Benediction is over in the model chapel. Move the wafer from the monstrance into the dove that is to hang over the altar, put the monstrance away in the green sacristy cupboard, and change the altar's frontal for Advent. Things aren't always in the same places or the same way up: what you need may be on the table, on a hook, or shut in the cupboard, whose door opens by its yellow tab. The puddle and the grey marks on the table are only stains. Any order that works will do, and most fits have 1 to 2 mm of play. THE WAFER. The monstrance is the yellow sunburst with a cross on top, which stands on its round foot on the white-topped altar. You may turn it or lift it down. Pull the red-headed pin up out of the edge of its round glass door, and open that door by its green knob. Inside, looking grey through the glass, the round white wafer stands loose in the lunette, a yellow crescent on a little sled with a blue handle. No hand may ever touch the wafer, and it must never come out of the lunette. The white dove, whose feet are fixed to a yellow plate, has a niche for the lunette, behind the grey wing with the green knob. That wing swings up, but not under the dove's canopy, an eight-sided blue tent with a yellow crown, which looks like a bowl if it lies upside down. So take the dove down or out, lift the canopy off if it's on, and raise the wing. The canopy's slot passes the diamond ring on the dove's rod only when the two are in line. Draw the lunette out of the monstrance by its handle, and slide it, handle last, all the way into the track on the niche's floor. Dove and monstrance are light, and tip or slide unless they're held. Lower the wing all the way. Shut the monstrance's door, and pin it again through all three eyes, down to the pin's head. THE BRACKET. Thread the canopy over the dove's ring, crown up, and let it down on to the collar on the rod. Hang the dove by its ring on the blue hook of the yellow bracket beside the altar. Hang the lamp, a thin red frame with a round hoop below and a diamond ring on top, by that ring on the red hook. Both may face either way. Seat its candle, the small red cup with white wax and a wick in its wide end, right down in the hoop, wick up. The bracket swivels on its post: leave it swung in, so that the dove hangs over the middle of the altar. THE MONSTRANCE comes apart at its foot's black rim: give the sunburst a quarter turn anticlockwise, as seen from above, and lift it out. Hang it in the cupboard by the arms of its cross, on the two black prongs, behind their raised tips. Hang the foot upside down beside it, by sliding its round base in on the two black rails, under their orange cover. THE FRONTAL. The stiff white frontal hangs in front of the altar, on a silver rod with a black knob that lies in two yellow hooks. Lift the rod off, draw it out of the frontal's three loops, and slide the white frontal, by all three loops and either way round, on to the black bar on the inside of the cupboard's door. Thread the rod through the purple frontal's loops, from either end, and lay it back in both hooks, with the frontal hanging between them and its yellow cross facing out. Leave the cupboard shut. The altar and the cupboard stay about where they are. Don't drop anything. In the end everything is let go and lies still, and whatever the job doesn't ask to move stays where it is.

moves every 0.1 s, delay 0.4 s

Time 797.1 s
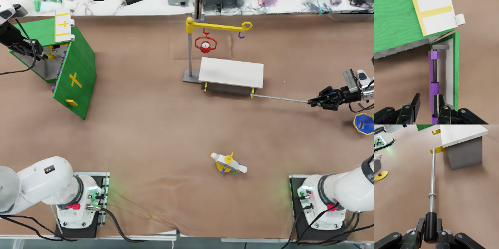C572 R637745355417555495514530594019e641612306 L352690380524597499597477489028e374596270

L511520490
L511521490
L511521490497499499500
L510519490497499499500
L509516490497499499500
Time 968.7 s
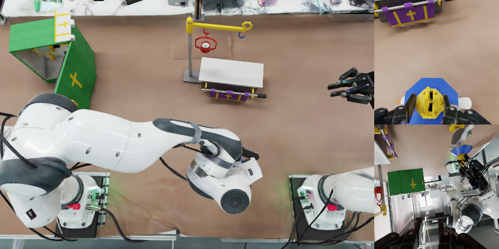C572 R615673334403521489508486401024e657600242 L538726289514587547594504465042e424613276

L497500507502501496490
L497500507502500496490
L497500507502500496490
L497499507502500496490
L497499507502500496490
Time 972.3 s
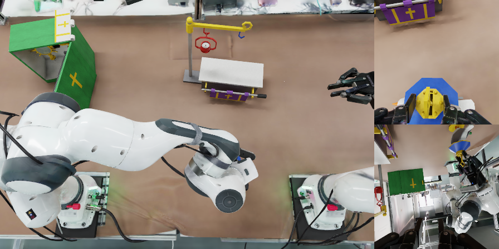C572 R615673334403521489508486401024e657600242 L538731290516586548594502465042e425614277

L498497501
L498497501
L498497501
L498497501
L498497501
L498497501
L499498500
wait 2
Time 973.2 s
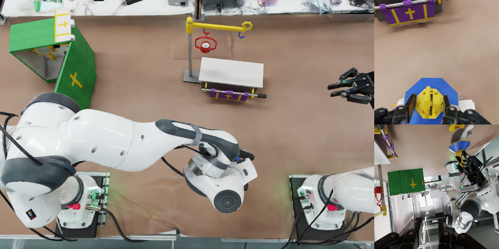C572 R615673334403521489508486401024e657600242 L538731290517586549594501465042e425614277

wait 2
L500503500
L500505500
L500505500
L500504500
L501504500
L501503500
L501503500
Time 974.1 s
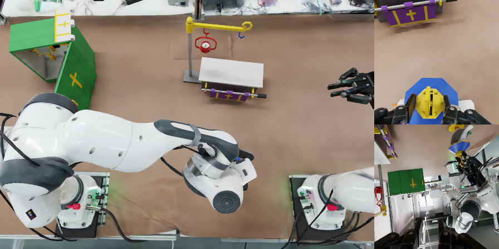C572 R615673334403521489508486401024e657600242 L537730290517585549594501465042e424613276

L501503499
L501503499
L501503499
L501503499
L501503499
L502503500
L502503500
L502502500
L500502499
L499501498
L499501498
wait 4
L500500499500500500516
L500500499500500500516
L500500499500500500516
L500500499500500500512
hold
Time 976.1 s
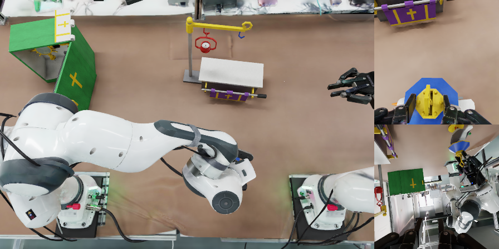C572 R615673334403521489508486401024e657600242 L537731290517585549594501465042e424613276

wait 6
L499497499
L499494497
L498490495
L496486494
L494479491
L490473488
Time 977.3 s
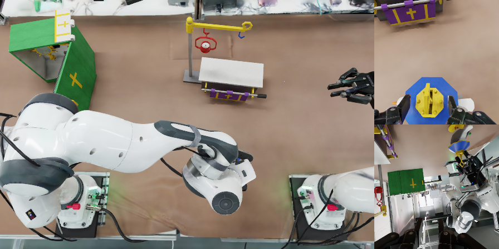C572 R615673334403521489508486401024e657600242 L537731290517585549594501465058e424613276

L487468485
L485466484
L486475490
L487485496500500503500
L489495501499500504500
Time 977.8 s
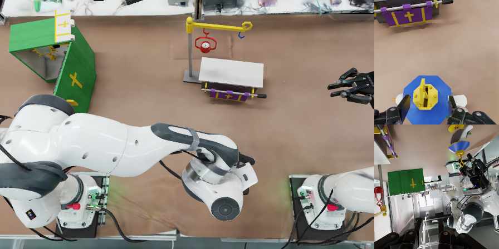C572 R615673334403521489508486401024e657600242 L538726286520585550593499464058e422611274

L491501502498500504500
L493502502498500504500
L494502502498500504500
L495501501498500504500
L495501500498500503500
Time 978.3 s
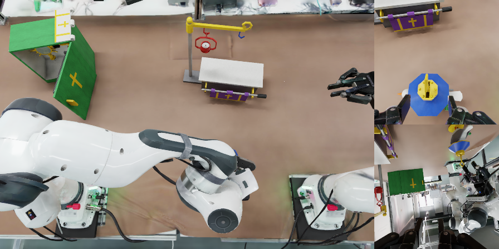C572 R615673334403521489508486401024e657600242 L536718282520583551594499465058e418608270

L495501500498500503500
L495501500498500503500
L495500500498500503500
L496500500498500503500
L496499501498500503500
L497499501498500503500
L497499501
L497499500
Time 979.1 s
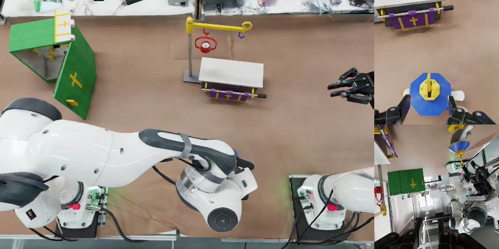C572 R615673334403521489508486401024e657600242 L535718282519584551594500465058e418608270

L498499500
L498498500
L498498500
L498498500
L498498500
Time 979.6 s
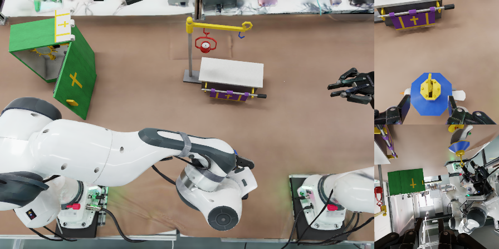C572 R615673334403521489508486401024e657600242 L535719283519584550594500465058e418608271

L498498500
L498498501
L500498501
L501498501
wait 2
L501499496508499499472
L500498492515499497472
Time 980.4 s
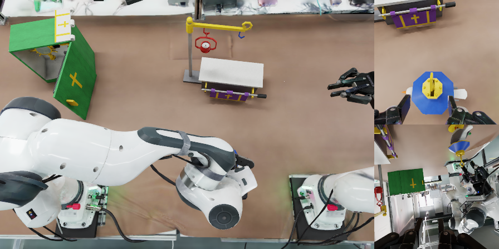C572 R615673334403521489508486401024e657600242 L534719283517585549594501465058e417607271

L501498488521498494473
L502500485523498492489
L502505487523498491500
L502509491522499491500
L503512495521500491500
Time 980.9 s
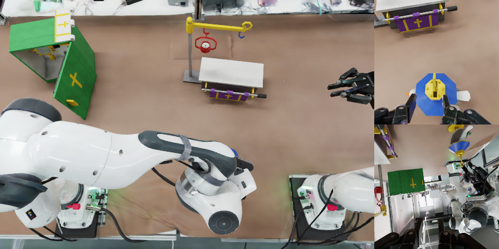C572 R615673334403521489508486401024e657600242 L532718283517581556594504466035e418608269

L504513496520501491500
L506514497519502491500
L506514497518503490500
L507514497517503490500
L507514498516504490500
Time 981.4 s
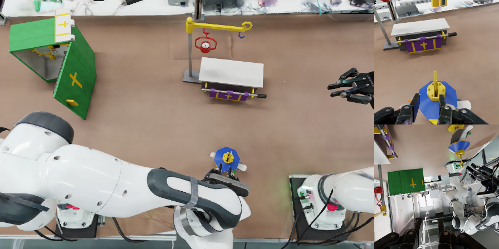C572 R615673334403521489508486401024e657600242 L531716278521561577595506469030e422610263

L507514498515504490500
L507514499515505490500
L507514500514505490500
L507514500513506491500
L508513501509505493500
